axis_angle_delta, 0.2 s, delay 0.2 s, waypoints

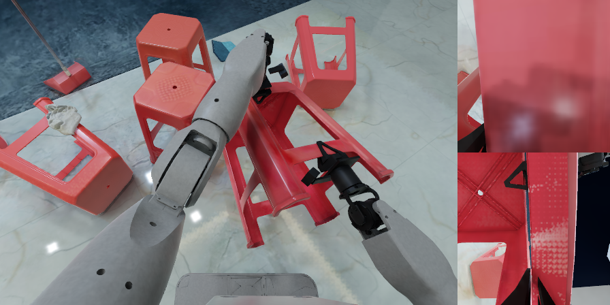R 495 -196 625, 94 32 -10, 16 -17 97, 6. L 757 -35 551, 8 -6 -100, -95 -30 -6, 65. Base. Camera 161 60 1169, 50 0 -87, 0 -100 0

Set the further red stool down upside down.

right position: -2.5 4.3 0.1; rotation: -0.94 -0.34 -0.06 9.2; gripper: 0.0
left position: -2.0 2.8 -1.1; rotation: -0.96 -0.28 -0.05 9.2; gripper: 2.3
base: 0.0 0.0 0.0
